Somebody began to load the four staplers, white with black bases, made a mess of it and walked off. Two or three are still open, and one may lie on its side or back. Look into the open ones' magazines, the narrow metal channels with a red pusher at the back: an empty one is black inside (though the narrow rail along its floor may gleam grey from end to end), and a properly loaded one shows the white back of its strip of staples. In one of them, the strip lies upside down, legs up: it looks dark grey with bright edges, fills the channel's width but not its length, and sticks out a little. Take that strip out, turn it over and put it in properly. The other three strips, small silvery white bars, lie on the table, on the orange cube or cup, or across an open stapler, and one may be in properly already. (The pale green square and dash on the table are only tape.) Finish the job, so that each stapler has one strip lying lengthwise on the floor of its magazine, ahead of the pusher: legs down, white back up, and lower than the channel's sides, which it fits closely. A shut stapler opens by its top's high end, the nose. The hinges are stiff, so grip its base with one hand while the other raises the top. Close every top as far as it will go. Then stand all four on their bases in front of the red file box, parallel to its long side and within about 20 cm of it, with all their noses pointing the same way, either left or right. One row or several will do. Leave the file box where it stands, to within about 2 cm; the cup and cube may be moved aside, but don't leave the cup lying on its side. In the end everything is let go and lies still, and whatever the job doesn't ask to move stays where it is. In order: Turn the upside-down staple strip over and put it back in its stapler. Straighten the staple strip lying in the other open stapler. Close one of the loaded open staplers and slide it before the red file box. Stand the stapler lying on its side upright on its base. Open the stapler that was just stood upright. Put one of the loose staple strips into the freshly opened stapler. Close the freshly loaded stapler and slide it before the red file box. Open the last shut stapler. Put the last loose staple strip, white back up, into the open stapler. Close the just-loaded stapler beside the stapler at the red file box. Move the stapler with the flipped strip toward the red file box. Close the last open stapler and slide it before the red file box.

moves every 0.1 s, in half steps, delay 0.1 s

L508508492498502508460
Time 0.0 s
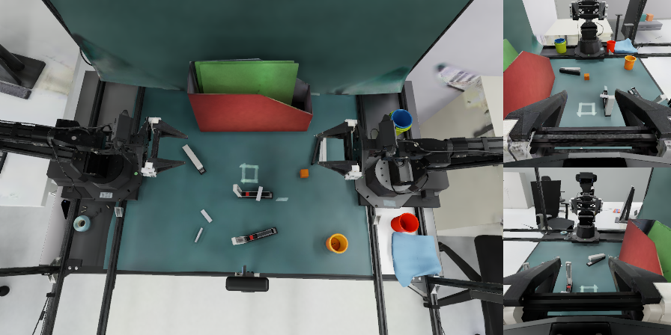C572 R541670317400505501501496600066 L457678319599516498498501400066

L518516486494504515460
L539530468490508533462
L556534454487512546481
L570546439486510558492
L578552433486508565500
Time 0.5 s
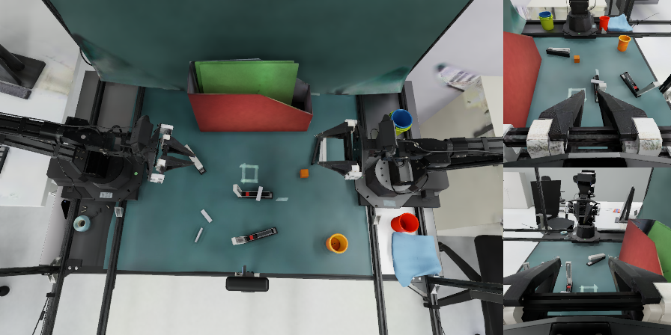C572 R541670317400505501501496600066 L463686313592539491493494400015

L582556432493506564500
L582556432493502562500
L582552432496496557500
L583550430499494555500
L582548432502492550500
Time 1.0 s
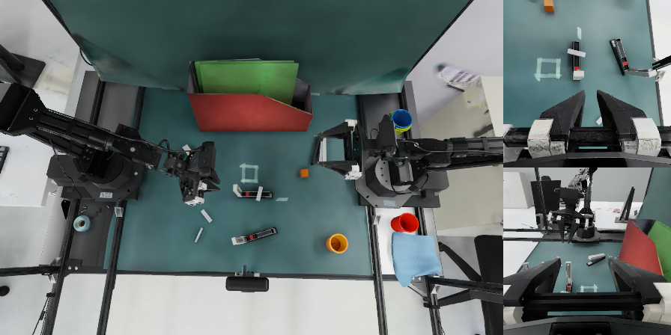C572 R541670317400505501501496600066 L481704296557581487498485401015

L584546434503490546500
L584544432505488540500
L584544432505486538500
L585540430508484533500
L584536432509480529500
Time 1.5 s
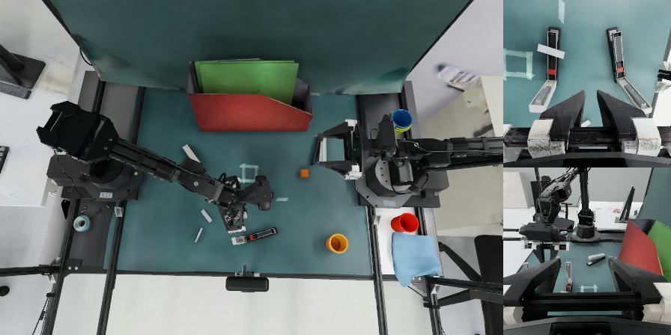C572 R541670317400505501501496600066 L497720282525597496513492401015

L579530437507480520500
L572524441507482514500
L558506456505486505500
L543492467504490501500
L529474482501494496500
